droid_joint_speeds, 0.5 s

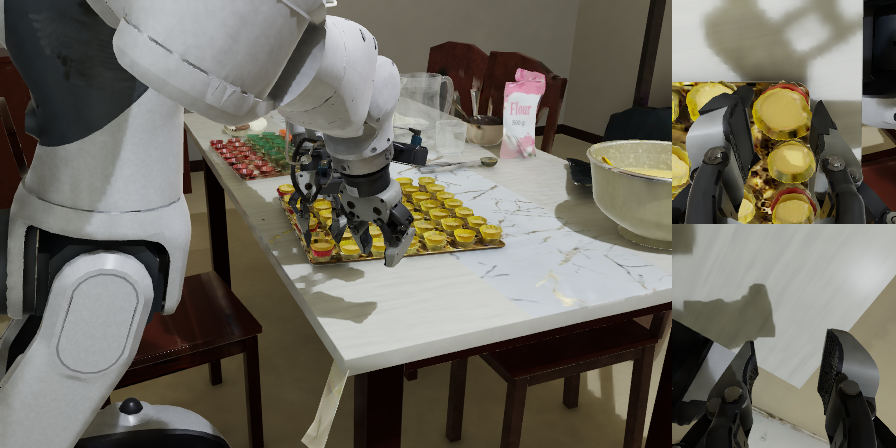R joints -52 -7 30 -136 -23 21 54, 282 -240 104, 29 19 -94, 57 -82 1, 45. L joints 17 -67 12 -103 33 -12 -54, 265 -35 42, -4 -33 -94, -99 14 0, 36. Camera -46 -941 450, 32 87 -37, 94 -35 0

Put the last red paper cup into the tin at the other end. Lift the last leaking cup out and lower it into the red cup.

[0.00, 0.00, 0.00, 0.00, 0.00, 0.00, 0.00, 0.64, 0.01, 0.00, 0.00, 0.01, 0.00, -0.01, 0.01, 0.58]
